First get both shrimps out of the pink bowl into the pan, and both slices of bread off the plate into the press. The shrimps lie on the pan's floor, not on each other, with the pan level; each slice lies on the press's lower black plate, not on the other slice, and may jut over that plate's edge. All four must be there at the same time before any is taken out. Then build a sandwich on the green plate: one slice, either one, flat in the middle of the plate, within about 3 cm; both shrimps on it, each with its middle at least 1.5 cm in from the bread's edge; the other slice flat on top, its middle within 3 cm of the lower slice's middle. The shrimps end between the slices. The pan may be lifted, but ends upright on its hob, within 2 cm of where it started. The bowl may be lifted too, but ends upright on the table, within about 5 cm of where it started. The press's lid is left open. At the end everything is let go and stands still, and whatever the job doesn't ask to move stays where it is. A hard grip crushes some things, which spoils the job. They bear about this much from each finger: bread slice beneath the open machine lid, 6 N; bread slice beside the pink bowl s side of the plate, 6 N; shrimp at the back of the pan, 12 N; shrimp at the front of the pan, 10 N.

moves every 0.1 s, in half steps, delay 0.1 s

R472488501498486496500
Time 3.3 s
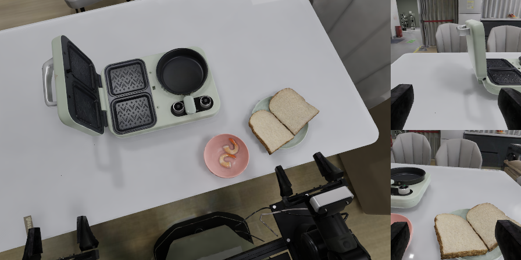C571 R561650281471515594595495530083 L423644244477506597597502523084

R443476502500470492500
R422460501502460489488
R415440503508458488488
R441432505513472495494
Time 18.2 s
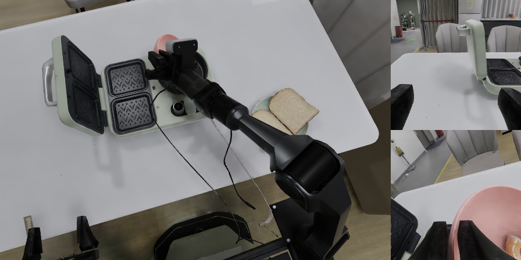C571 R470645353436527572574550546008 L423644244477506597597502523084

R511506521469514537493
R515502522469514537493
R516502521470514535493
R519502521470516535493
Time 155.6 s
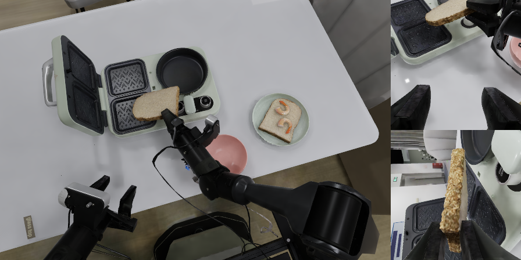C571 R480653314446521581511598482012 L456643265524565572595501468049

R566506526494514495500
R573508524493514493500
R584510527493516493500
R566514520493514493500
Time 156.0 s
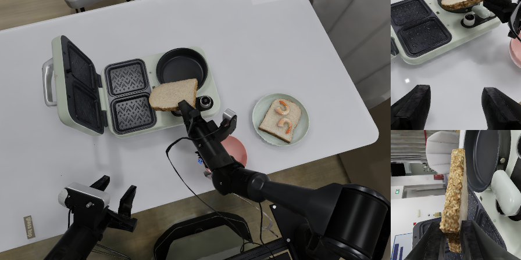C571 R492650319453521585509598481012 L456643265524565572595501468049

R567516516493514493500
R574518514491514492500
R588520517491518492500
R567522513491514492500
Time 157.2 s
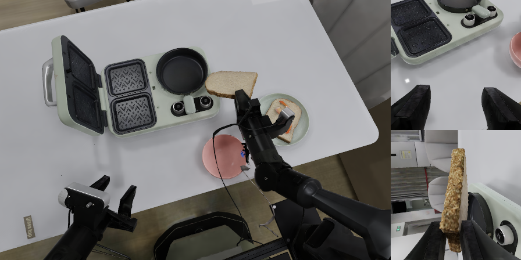C571 R529646323477524594504597476012 L456643265524565572595501468049

R565544492486514492500
R572548487484516494500
R583552484483518492500
R563550488484514494500
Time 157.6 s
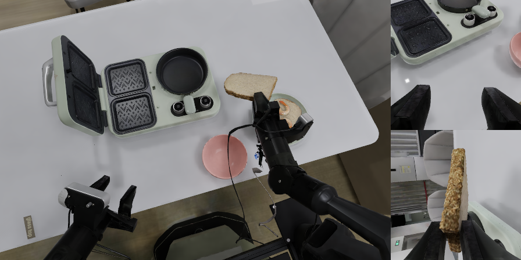C571 R541647322486526596501597474012 L456643265524565572595501468049

R562552484481514494500
R567556478481516494500
R575560475479518494500
R560558479481514494500
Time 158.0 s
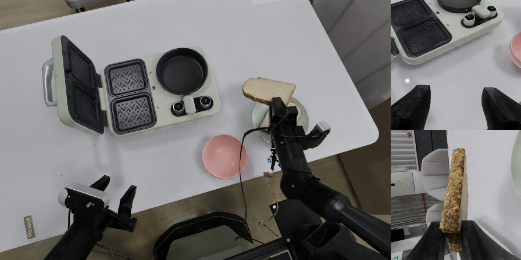C571 R554649318496529596498596471012 L456643265524565572595501468049

R550556481481512494500
R543554480481510494500
R539554482481508496500
R533554482480508495500
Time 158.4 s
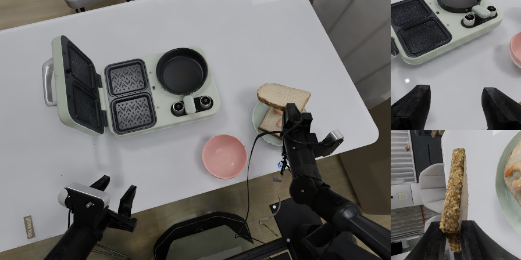C571 R562651316502530595496595470012 L456643265524565572595501468049

R526552486481506496500
R519550488483504495500
R518548489483504495500
R515546490483502495500
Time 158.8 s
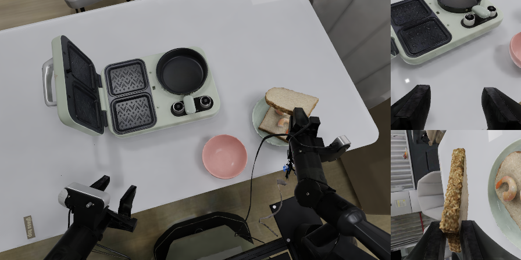C571 R567653313506532595495595468012 L456643265524565572595501468049

R514546491483502495500
R514548491483502495500
R510546493483502495500
R504544493483500495500
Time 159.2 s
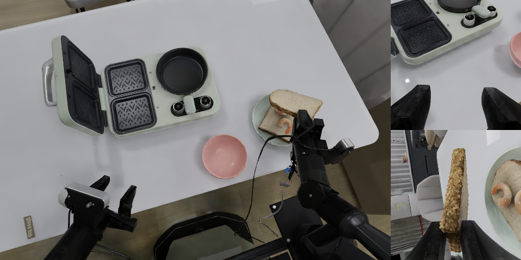C571 R569654313508533594494594468012 L456643265524565572595501468049

R501542496483500495500
R501544496483500495500
R500544497483500495500
R500542497484498496500
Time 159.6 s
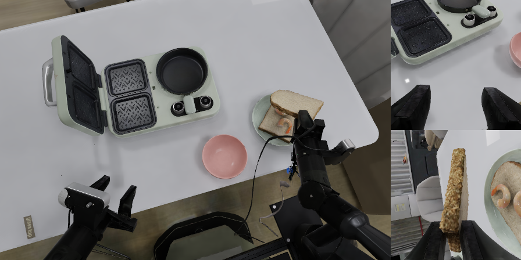C571 R569654312509533594494594468012 L456643265524565572595501468049

R500538497486500495500
R500528497489500498500
R497514500
R497506500
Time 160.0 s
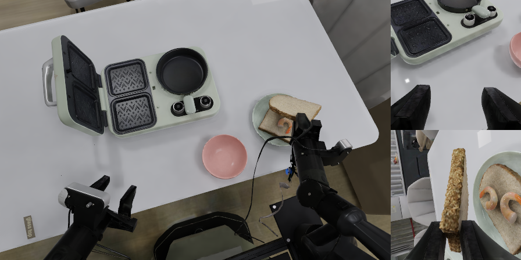C571 R570659312509539592495592462012 L456643265524565572595501468049

hold
hold
hold
R493516510508500500500
R487532520517500499500
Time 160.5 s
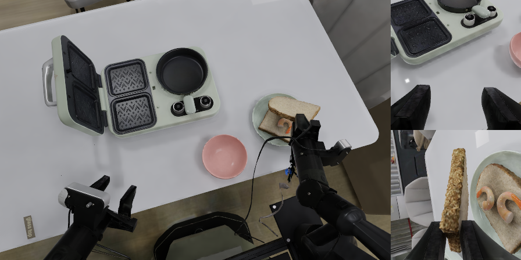C571 R570661312510540591496592460012 L456643265524565572595501468049

R489532520520500499500
R489518515520498502500
R495508509510498504509
R497504503502500504509
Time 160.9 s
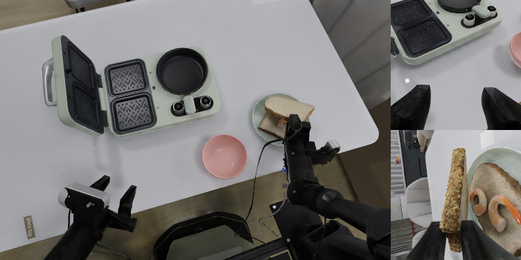C571 R568667315510535593497594465014 L456643265524565572595501468049

R501510499489500503517
R504518498477502504513
R504520498472502504507
R506520497470504505500
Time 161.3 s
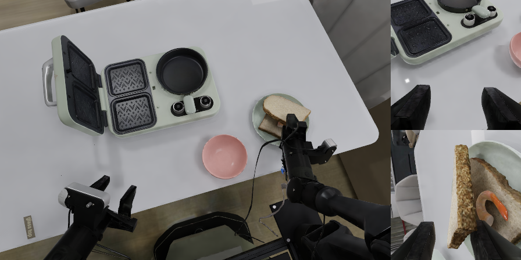C571 R567672314508546588498589454033 L456643265524565572595501468049

R505514483476504505517
R503506470480504506516
R501490460490504505508
R497482459496502504500
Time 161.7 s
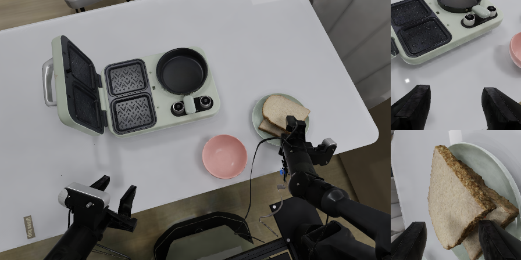C571 R567675311508557582496582443049 L456643265524565572595501468049

R497482459
R499492469
R499480469
R499464466
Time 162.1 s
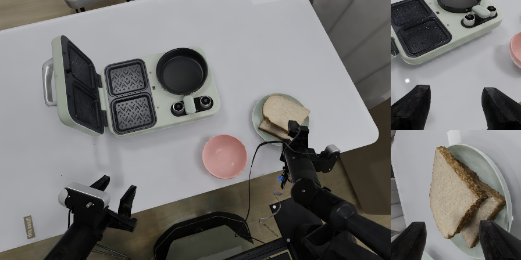C571 R567671306509557582494582444049 L456643265524565572595501468049

R498472473
R495488485
R491494495
R490494499
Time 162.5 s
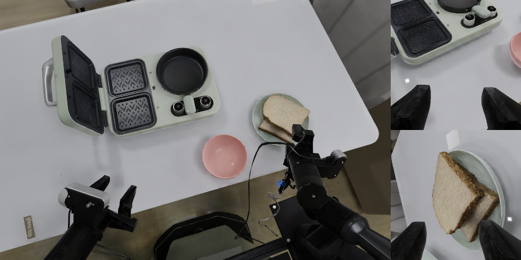C571 R568668302510558581494582443049 L456643265524565572595501468049

R490494502
R492498500
R492500500
R494500500
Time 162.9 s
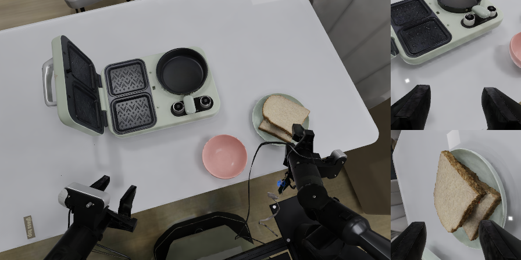C571 R568667302509557581494582443049 L456643265524565572595501468049

R494500500
hold
hold
hold
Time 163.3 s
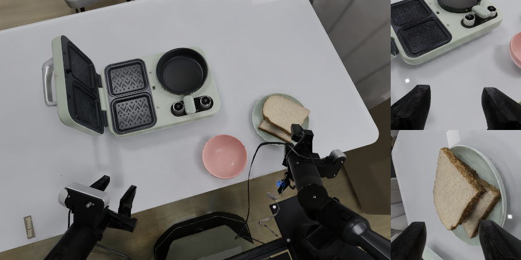C571 R567667302508558581494582443049 L456643265524565572595501468049

R499466501513500509500
R499432501525500517500
R499406501535500524500
R499398501538500524500
R500432500523500516500
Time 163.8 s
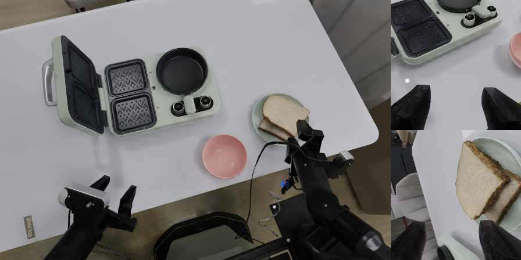C571 R566656303503545589485588455049 L456643265524565572595501468049

R501466501512500505500
R501492501
hold
hold
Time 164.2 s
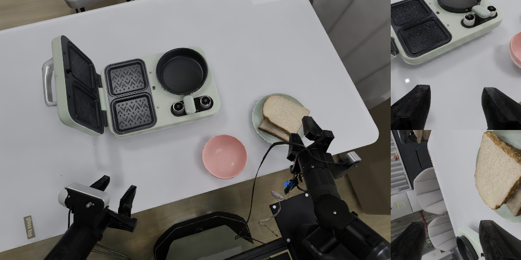C571 R566650303500538592480590462049 L456643265524565572595501468049

hold
hold
hold
hold
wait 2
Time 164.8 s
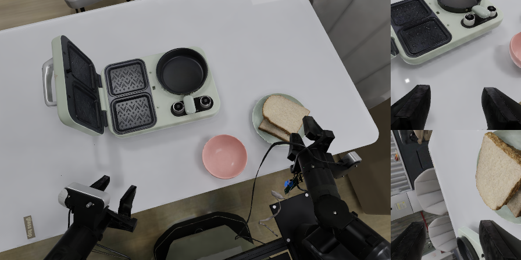C571 R566649303501538593480591463049 L456643265524565572595501468049

hold
hold
hold
hold
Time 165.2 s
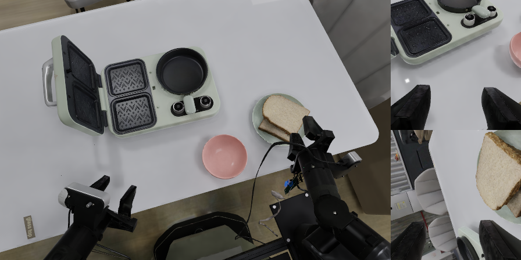C571 R566649303501538593480591463049 L456643265524565572595501468049

hold
hold
hold
hold
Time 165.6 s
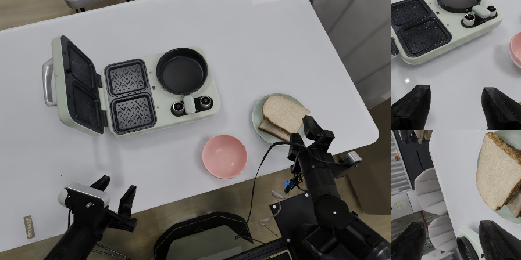C571 R566649303501538593480591463049 L456643265524565572595501468049

hold
hold
hold
hold
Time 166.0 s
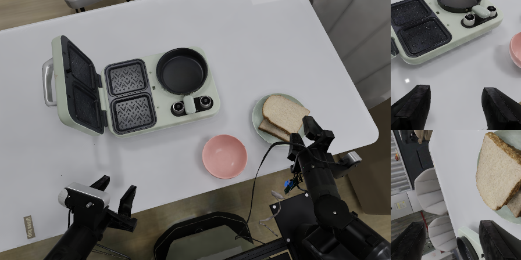C571 R566649303501538593480591463049 L456643265524565572595501468049

done
